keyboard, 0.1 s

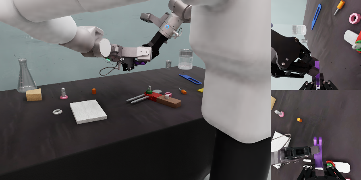R 28 218 958, -58 81 9, 65 39 66, 18. L 2 230 973, 49 42 76, -12 90 -42, 9. Camera 366, 0 34 94, 100 0 0

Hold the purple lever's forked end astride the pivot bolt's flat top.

R> x18 L> x9
